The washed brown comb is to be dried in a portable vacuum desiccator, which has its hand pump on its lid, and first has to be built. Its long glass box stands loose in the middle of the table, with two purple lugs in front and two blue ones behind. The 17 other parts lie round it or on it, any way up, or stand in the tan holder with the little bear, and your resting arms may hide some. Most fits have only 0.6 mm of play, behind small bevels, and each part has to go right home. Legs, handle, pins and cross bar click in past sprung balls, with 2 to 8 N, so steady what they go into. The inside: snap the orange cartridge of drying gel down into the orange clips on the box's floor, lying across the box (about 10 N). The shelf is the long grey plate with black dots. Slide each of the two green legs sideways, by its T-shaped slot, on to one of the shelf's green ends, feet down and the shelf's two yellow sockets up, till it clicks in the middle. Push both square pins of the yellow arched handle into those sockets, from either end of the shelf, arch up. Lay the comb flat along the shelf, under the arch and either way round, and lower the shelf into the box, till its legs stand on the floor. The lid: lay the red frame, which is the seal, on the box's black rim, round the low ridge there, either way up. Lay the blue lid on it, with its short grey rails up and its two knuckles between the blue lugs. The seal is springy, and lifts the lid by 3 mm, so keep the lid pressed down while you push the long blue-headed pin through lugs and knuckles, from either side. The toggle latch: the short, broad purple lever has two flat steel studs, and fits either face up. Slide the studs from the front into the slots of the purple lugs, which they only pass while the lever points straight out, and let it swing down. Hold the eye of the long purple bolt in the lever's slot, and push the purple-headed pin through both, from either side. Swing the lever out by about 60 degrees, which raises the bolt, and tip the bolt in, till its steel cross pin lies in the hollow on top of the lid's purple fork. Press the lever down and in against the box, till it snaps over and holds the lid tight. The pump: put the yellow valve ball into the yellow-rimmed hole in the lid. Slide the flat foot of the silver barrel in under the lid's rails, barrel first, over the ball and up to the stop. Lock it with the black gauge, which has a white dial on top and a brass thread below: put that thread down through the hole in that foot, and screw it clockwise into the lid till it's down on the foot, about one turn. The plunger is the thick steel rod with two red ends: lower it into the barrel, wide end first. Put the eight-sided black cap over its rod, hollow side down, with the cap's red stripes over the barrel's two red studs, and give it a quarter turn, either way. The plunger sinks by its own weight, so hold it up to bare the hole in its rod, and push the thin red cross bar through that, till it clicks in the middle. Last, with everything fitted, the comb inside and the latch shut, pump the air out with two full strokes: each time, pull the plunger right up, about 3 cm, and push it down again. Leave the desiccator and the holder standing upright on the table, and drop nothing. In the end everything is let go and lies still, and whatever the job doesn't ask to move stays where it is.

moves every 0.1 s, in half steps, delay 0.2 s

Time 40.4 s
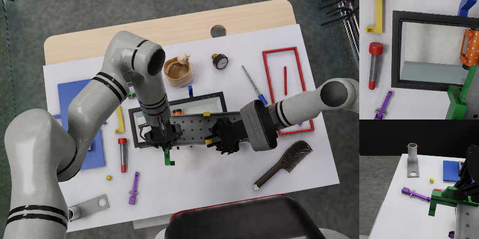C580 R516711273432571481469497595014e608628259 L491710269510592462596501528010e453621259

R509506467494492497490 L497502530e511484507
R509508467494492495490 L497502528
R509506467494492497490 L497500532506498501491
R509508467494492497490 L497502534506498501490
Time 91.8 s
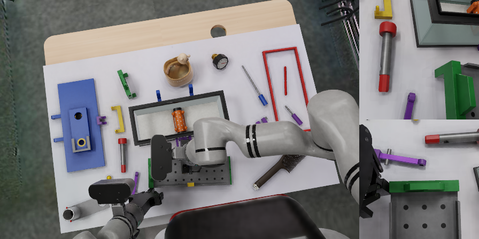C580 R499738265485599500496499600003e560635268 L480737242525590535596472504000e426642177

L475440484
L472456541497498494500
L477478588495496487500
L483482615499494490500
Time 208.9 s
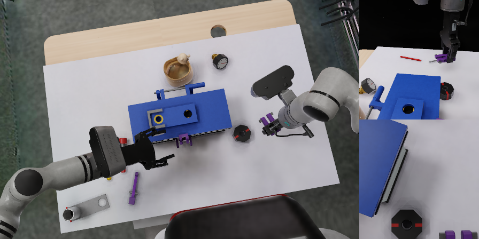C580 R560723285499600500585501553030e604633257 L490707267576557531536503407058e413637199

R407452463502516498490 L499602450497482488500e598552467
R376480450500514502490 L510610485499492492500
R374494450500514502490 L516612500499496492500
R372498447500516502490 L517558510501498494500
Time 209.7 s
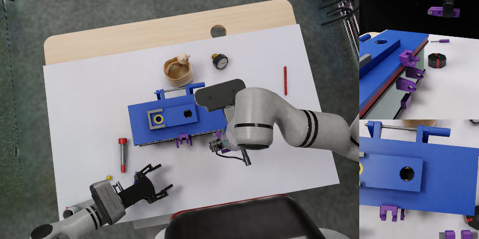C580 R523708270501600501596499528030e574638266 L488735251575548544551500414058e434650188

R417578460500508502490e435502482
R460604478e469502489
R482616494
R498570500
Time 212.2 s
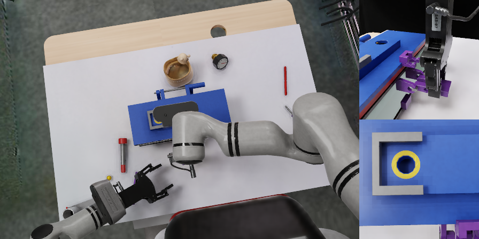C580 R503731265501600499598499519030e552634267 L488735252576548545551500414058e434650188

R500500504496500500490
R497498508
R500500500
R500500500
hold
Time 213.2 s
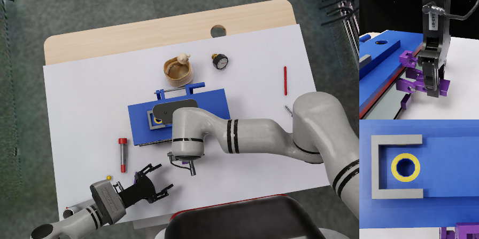C580 R503731265501600497598499519030e552634267 L488735252576548544551500414058e434650188

R499500508e493482511
R499500508e492480515
R500500500
R500500500
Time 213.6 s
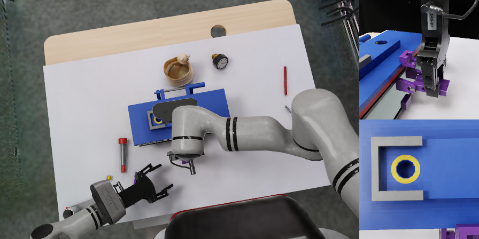C580 R502731265501600497598499519030e551632268 L488735252576548544551500414058e434650188

hold
hold
hold
R500500502
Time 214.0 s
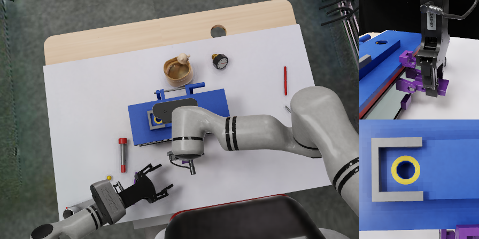C580 R502731266501600497598499519030e551631269 L488735252576548544551500414058e434650188

R499500506
R497500508
R497500508
Re493486507
Re493486507
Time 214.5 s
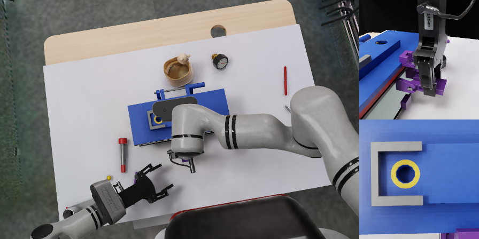C580 R502731266501600497598499519030e551631269 L488735252576548544551500414058e434650188

R500500500
hold
hold
hold
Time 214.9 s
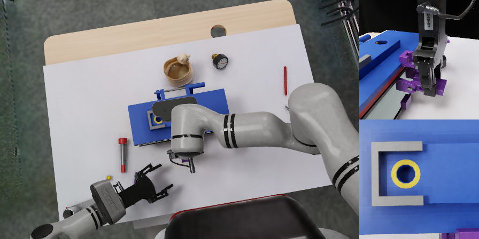C580 R502731266501600497598499519030e550629270 L488735252576548544551500414058e434650188

hold
R500500500500500500514
R500498500500500500510
R500498500500500500507
hold
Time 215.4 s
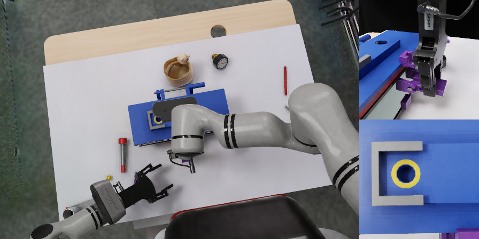C580 R502731266501600497598499519034e550629270 L488735252576548544551500414058e434650188

R500480500
R500460502
R498450504e499462526
R500450504e497460526
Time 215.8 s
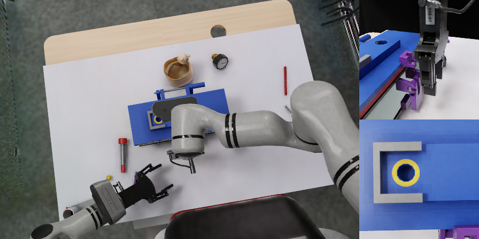C580 R502729266501600497598499519039e551628271 L488735252576548544551500414058e434650188

R499470506
R499492506
hold
hold
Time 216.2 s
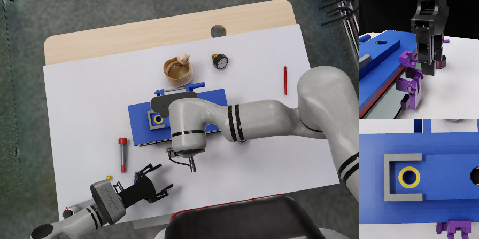C580 R502721267501600497598499519039e551623275 L488735252576548544551500414058e434650188

hold
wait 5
R554510507508492503487 L477500470475480514500
R609518515516484504487 L454500437451460527500
R640524526520484502492 L438516416450462535472e446420398
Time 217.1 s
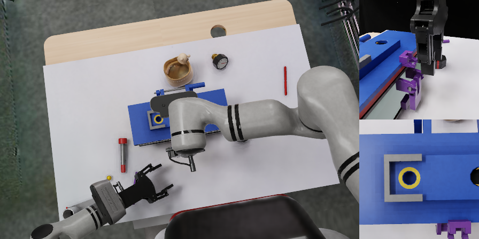C580 R503721267500600498598500521036e553623275 L488734251574550545553497415058e433649186

R578514520512492503500 L447506441469472527472
R581514516512492503500e596522481 L468494457480480520482
R553508511510492505500e577528475 L465498462478478520500
R591518511510494501500 L455500449473470530500e623492415
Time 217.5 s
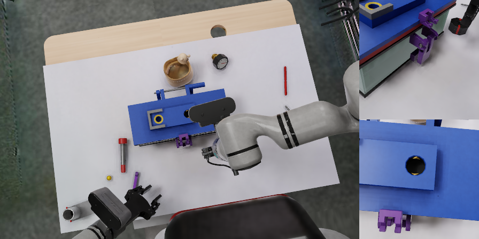C580 R523725270497600509595500531026e572623277 L481735239552574542575484435032e428637168

R553510509508492503500 L459504462480474524500e617498431
R591516513510492499500e597512453 L463506444469464525500
R605518518518484506500e634508425 L448498435464448535500
R649528514518488502500 L443498420462440539500
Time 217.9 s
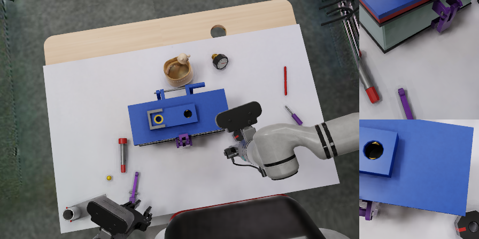C580 R537727272494599516592500538026e589625272 L473735230531588535588487455030e444634157

R641524516520484504500 L468500453476464522500e586488504
R643522518520484504500e618460385 L493500487493488505500e496500500
R645522514518484504500e599462371
R648526508518486504500
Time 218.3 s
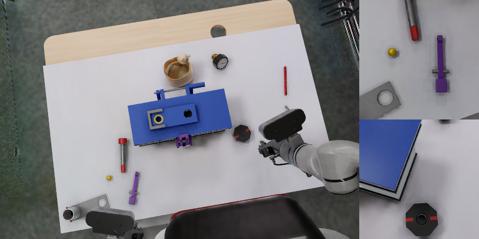C580 R561732277486595529586497550026e614623255 L465734219504598522599499486030e471632154

R644524506518484504500
R638524503516482504500 Le468504497
R583518490508490501500 Le468504497
R520510478
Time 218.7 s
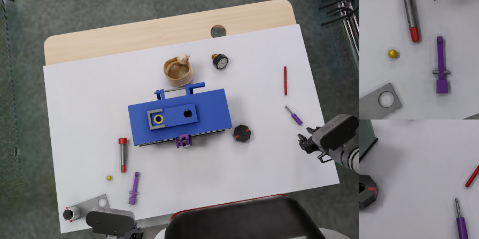C580 R589736283478589541579492560026e627618232 L465734220504597522599499486030e468632154

R487502491
hold
hold
hold
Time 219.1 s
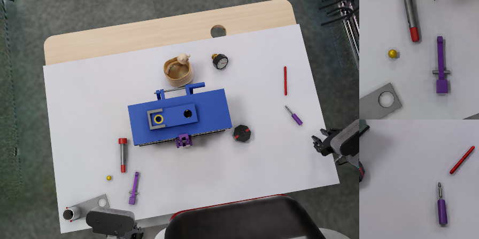C580 R596738281477588542578491562026e628619224 L465734219504597522599500485030e465632153

hold
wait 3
R476500520502500502500 L499506530
R458500536 L499514552504500498500
R452496542504500504500 L500510562508500499500e469536531
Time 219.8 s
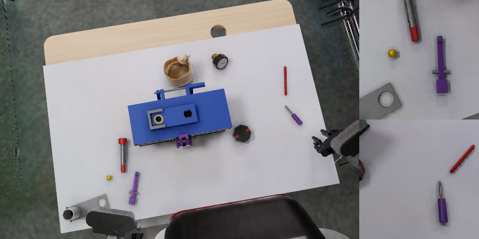C580 R596738281477588542578491562026e628619225 L465735220504598521599499485030e464633154

R467506533 L500518540e461528524
R478516524 L499522528
R482516520 L498520522
R484512517502500500500 L498514522e472514515
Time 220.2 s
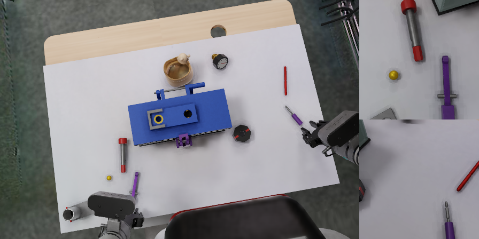C580 R589739287475587543578492562026e626622230 L465739229505597524599499485030e459640160

R491512511 L501514514e465510511
R493510509 L499514508
R495508510 L499512506
R493508509 L499508506
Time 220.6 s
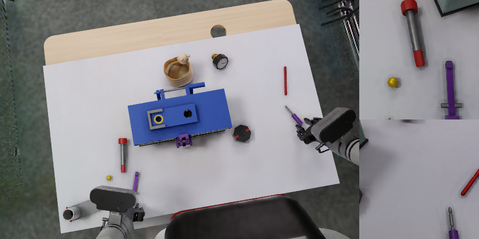C580 R586742290476587543578491562026e624625232 L465742232504597524599499485030e455643163

R495508508 L499508506e473502505
R493506507 L499508506e467502507
R495504508502500502492 L498506504502502502492
R495504508502500502492 L498504504502500500493
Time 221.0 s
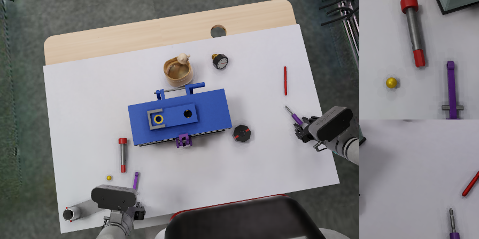C580 R586744291476587543578491562026e622627233 L465744232505597524599499485030e452644165

R498504500500500500495 L502502502502500498495e486500503
Le486500503
R500500500500500500482 L500500500500502500477
R500500502500500500482 L500500500500500500478
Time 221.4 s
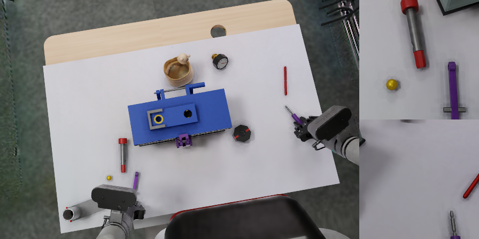C580 R585745292475586544578491562019e622628233 L465745233505597525599499485023e450644165

R500500502500500500490 L500500500500500500486
R500500502500500500490 L500500500500500500486
R500498502500500500490 L500500500500500500486
R500498502
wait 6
R486474495500490496490 L510472503495498493490
R475448490503482494490 L520444506487496487490
R442456480505458486490 L546442519471492465490
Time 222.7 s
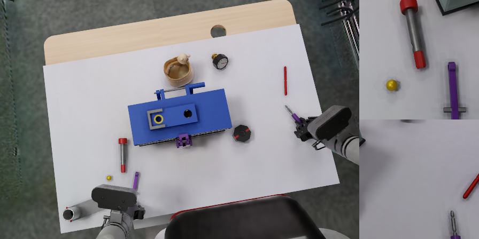C580 R584744291475586543577491563011e622627234 L465744232505597524599498485015e448645167

R417476464508438477490 L572452523457488448490e428544624
R389478463518430480490 L598446542455482466490e466548660
R393480467526432480490 L600442542453482491490
R393484462537440488490e485558444 L612442547462486522490
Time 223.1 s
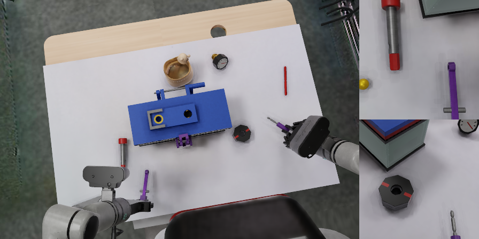C580 R570736285471588538550480584011e623621241 L475734235528596501596472500016e441650184

R393482466549448497490e488578372 L608448547467490549490e569474744
R410492449552462503490 L608462565484502537490e551428738
R412490455560462508490 L599476580491504527490e568394712
R410492457568458507490e437562424 L564484562499504514490e552418632
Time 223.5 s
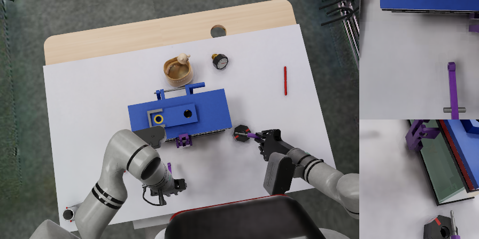C580 R549732279460577550509450586011e619631232 L496725242514596477598491520016e450652221

R388490455580448506490e414574476 L531488533504502504490e522454558
R357502482565450508490e391584509 L503496510
R340512517543460512490e372580534
R401504527519484508490
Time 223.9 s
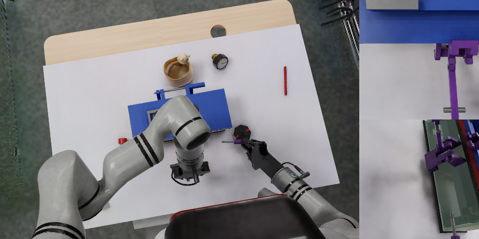C580 R538734275447555565494421561011e609642218 L506722251505597475598500518016e457640245

R469496513506498503490 Le495490512
Le495490512
hold
hold
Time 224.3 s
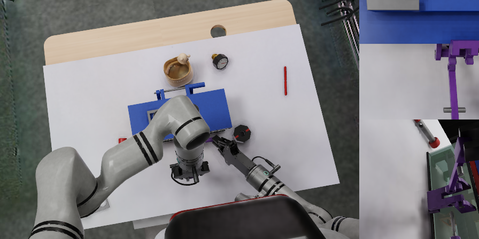C580 R522735278437543565491413549011e595651222 L506722251505597474598500518016e456639246

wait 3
L500502502
L500504504502500502490
L499504506
L499506508e496480520
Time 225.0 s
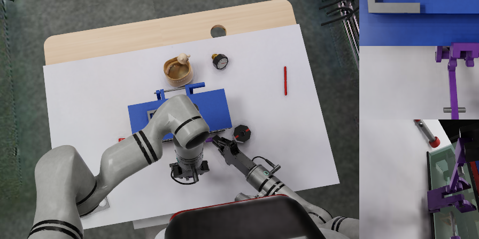C580 R522735278437543565491413549011e595651222 L506723251505597475598500519016e456638247

L499504508e494476524
L497502510
L499504508
L499504508
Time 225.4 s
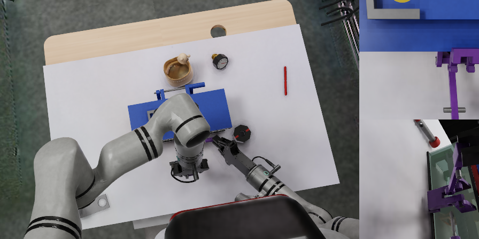C580 R522735278437543565491413549011e595651222 L505724253504597475598500518016e456635249

L499504508e501482514
L499504508e498480518
L499502510
L499502508
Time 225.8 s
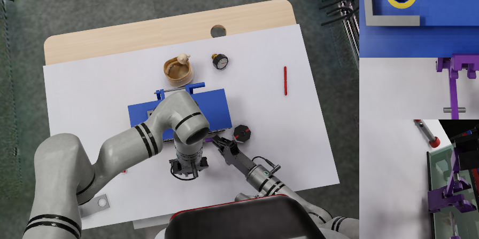C580 R522735278437543565491413549011e595651222 L505725254504597475598500518016e456633251

L499504506
hold
Le499492508
Le497492508
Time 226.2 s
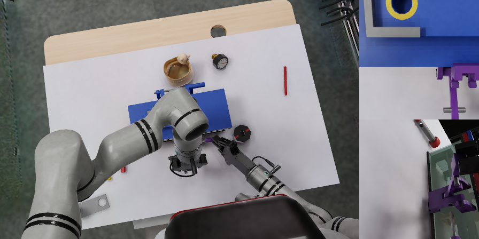C580 R522735278437543565491413549011e595651222 L505725256504597476598500518016e457632252

hold
hold
hold
hold
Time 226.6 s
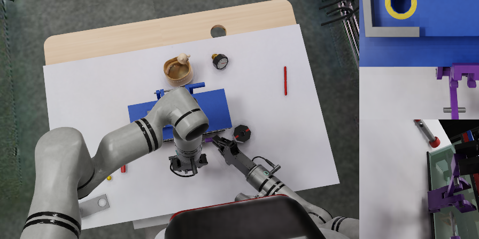C580 R522735278437543565491413549011e595651222 L505725256504597475598500518016e457631253

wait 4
R494500499
R490502499
R486500499498498502490
R488500499
R490498501e492502481
R490500499e490504477
